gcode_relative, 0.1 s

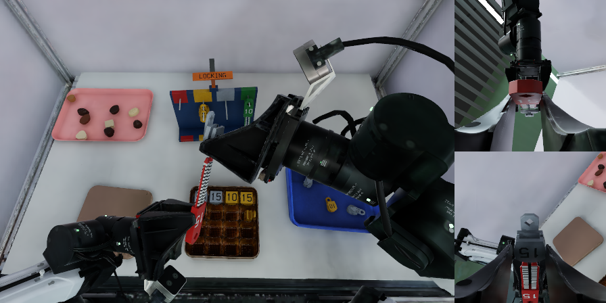R 210 -10 447, 49 87 -3, 63 -37 -69, 31. L 130 26 356, -15 -92 35, 63 -37 -69, 26. Camera 27 -23 737, 49 1 -87, 1 -100 0

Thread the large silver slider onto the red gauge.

T1 G91 G1 X-2.1 Y1.3 Z-1.8 A0.1 B0.1 C0.5 S0.0
T2 G91 G1 X0.0 Y0.0 Z0.0 A0.0 B0.0 C0.0 S0.0
